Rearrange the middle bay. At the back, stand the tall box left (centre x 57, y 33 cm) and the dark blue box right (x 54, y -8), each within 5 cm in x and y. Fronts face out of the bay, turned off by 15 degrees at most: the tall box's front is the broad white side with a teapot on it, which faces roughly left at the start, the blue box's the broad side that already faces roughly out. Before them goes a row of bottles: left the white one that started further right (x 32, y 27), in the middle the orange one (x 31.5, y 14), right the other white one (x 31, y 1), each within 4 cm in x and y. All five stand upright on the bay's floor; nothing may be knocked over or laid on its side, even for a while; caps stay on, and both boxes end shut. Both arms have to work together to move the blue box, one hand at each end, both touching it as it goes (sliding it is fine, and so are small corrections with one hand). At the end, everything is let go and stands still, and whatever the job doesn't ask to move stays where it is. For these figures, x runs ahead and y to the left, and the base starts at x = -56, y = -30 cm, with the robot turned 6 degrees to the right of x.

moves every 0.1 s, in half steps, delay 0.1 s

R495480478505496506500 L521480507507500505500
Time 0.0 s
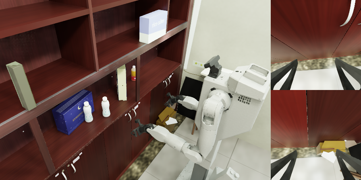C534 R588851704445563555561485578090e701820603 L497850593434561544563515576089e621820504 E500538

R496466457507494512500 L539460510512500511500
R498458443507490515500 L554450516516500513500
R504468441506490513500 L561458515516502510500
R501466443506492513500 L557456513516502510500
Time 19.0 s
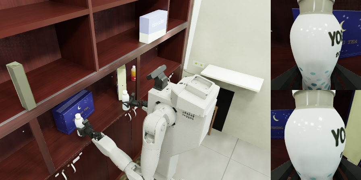C534 R474792635407503537537501593056e617817565 L386793551422504563563500578056e512817453 E500538

R565476534502504506490 L492474432503502508490
R566476536504504505490 L492474429502500506490
R564478537504504505490 L491472427502500506490
R563478538504504505490 L491472430505502506490
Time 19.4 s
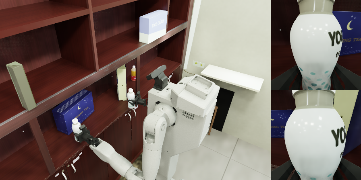C534 R486792642408503540540501592056e626815565 L384793537423505563563500577056e514815444 E500538

R561478539504504505490 L492474432505502506490
R561478539505504506490 L491474430503500508490
R560478541505504506490 L491474430502502506490
R559480543504506505490 L491472430503502508490
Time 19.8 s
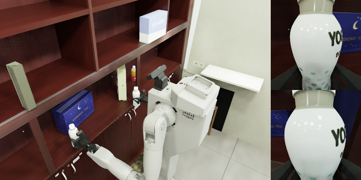C534 R499792651409502542542501591056e634812564 L382793523423505564564499577056e517813436 E500538

R556480546504506505490 L490472428503500508490
R555478549504504505490 L489478431502500506490
R552480551504504505490 L490480433502502506490
R550480555505506504490 L489478431502502506490
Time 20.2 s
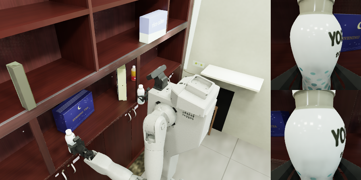C534 R510792660411502545545501589056e639810565 L380793509423504564564499577056e518810429 E500538

R544480557505506504490 L487476428502500506490
R543480558504504505490 L486476431502500506490
R537478564504504505490 L486476431503502508490
R532478568505506504490 L486476431503502508490
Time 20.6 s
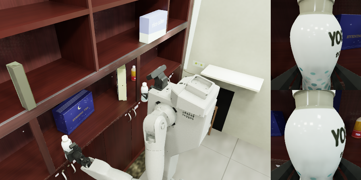C534 R519793671412503548548502588056e641808568 L377793494424504565565499576056e520807423 E500538

R520474572505506504490 L484476430502500506490e499490481
R512470573505506506490 L484476430502500506490
R498468576506508505490 L481476434504502505490
R491470576506508505490 L480478433502502506490
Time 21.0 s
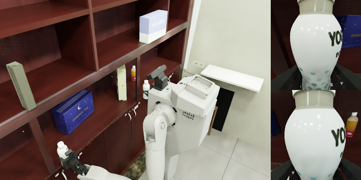C534 R523794684414504551551501586056e640808574 L374793480424504565565499576056e520805419 E500538

R480468574506508505490 L475476432502500506490
R473468575506508505490 L472472431503500508490
R466466572506508505490 L468472436503502508490
R464466569506508505490 L464472437502502506490
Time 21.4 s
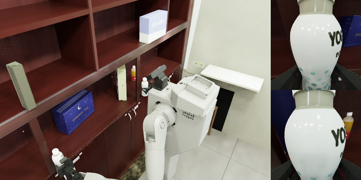C534 R519794697417504555555501583056e632810583 L370794466425504566566498575056e518802414 E500538

R465466563506510505490 L458472439502500506490
R465466558506508505490 L453468443502500509490
R472474546506506505490 L448466449502502509490
R481480539506506505490 L443464453503502508490
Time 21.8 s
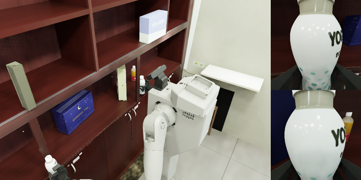C534 R512795707419504559559501581056e623811591 L362795454425505566566498575056e511799411 E500538

R492490526506504505490 L435462459503500508490
R496498518505504506490 L431460464503500510490
R500504510504502505490 L427460479503500510490
R500508507504502505490 L426462490503500508490
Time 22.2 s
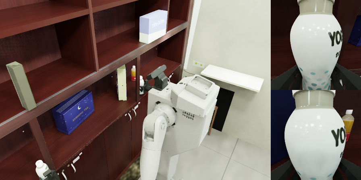C534 R510799711420503560560501580056e620811593 L351795446425505566566499575056e500795411 E500538

R500502507506502505490 L424460501503498508490
R502506506 L422456508504498509490e422484530
R501504504 L422456515504498509490e423484534
R502498506 L424456521504498509490
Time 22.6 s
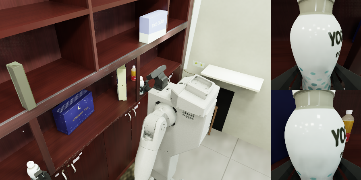C534 R510800711420499560560500580056e619811593 L337796446424505565565498576056e487792415 E500538

R504496505 L431456521502498509490
R504498505 L436456517502498509490
R504498505 L449464512503498510490
R502498503 L459472508504498509490
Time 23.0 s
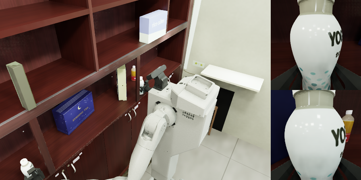C534 R510800711420499560560500580056e619811593 L326796451424505565565499576056e476790421 E500538

R502498503 L474486505503498508490
L484494502502500506490
L491484502503500508490
L493484500503500508490
